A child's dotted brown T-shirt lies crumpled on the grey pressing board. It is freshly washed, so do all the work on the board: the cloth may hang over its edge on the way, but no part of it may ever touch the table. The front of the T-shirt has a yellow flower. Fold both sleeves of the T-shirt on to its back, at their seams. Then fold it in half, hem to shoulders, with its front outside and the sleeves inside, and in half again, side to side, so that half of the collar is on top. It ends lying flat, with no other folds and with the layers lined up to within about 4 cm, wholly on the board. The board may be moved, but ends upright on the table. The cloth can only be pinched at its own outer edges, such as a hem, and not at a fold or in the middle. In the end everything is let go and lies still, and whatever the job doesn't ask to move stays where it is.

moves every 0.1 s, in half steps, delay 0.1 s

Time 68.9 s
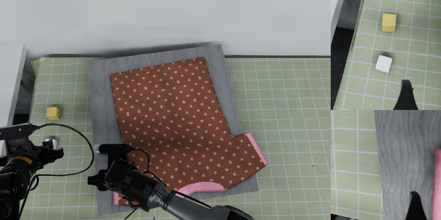C568 R466723290476596512597524507043 L421696308492581558599500514044

R494516502
R500500500500500500500
hold
hold
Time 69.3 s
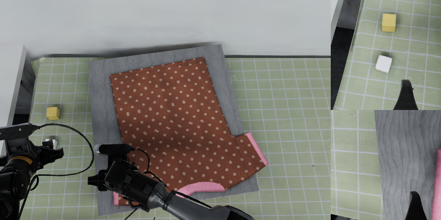C568 R465724290475596512597524507043 L421696308492581558599500514044

hold
R496498502502498502500
R492492504
R492496502502498502493
R494502502502498502493
R500504500500498500485
R504504500500498500488
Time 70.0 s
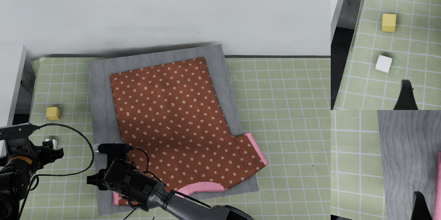C568 R465723290475596513597524507034 L421696308492581558599500514044

R504504500500498502490
R502502500502498502495
R498498500502498502484
R496498500502498502486
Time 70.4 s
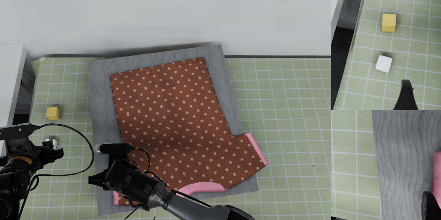C568 R466724290475596513597524507018 L421696308492581558599500514044

R498498498500498502494
hold
hold
R498496500
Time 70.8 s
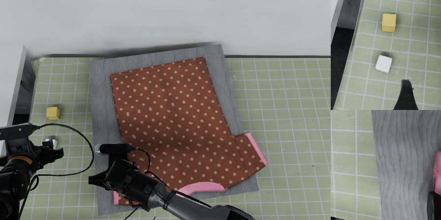C568 R466724290476596513597524507012 L421696308492581558599500514044

R498496500500498502488
R498496500
R498496500
hold
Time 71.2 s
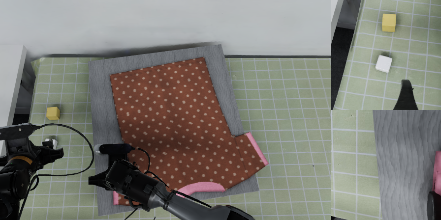C568 R466724290475596513597524508012 L421696308492581558599500514044

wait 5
R482492503496500510490
R464484506493500520490
R439478513490500535490
R421478518488500545490
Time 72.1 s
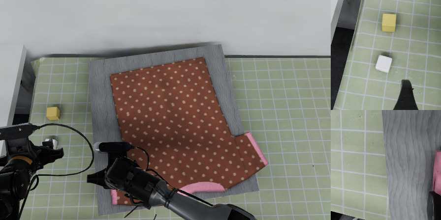C568 R463722291469594511595531507012 L421696308492581558599500514044

R423490516490502545490
R429500513494502540490
R454506506497500526490
R476510503499500512490
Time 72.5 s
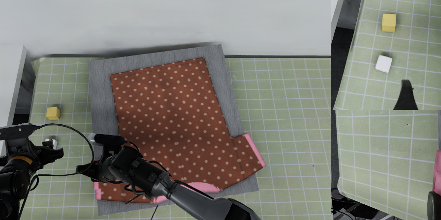C568 R452719294447584507585553504012 L421696308492581558599500514044

R490512498
R494512498
R496512498
R496512498
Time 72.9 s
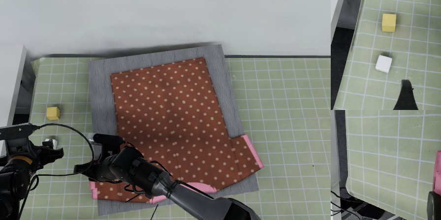C568 R450719294444583507583556504012 L421696308492581558599500514044

R496510498
R498506498
hold
hold
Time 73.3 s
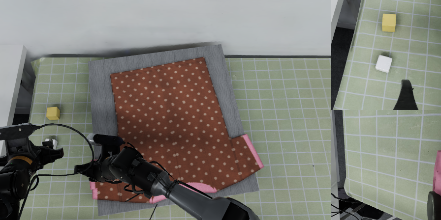C568 R450721294444583507583555504012 L421696308492581558599500514044

hold
R488498501500500504490
R476498501498500510490
R482490501499500514490
R494482500501500518490
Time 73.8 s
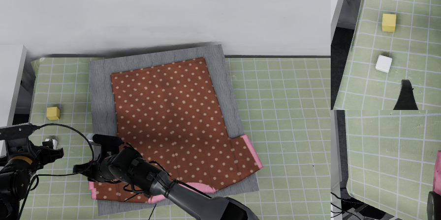C568 R448721294442582506582557503012 L421696308492581558599500514044

R526470501501500516490
R554456503501498516490
R558450505501498512490
R562446509501496512490
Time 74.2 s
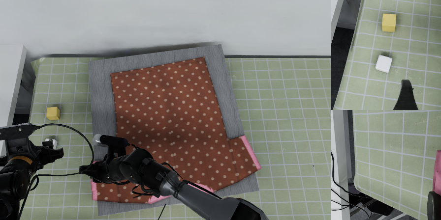C568 R453719293437577505577563503012 L421696308492581558599500514044

R568448509499494512490
R566452507498492510490
R566468509499492512490
R564482507499492512490
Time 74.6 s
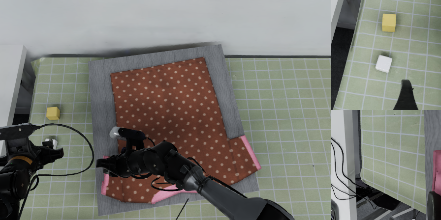C568 R463712296431573503573568504012 L421696308492581558599500514044

R560494501499490512490
R548494502498492510490
R532492501500494508490
R524500499500494506490
